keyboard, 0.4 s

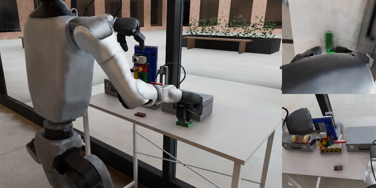R 164 360 814, 2 100 0, 60 -1 80, 27, tips -25 70 128, -26 105 125, -56 47 56. L -28 118 971, 28 92 28, 84 -9 -53, 67, tips 15 38 127, 14 116 132, 44 34 51. Camera 381, 0 30 95, 100 0 0

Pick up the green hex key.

R> f7 w1 x3 L> z5
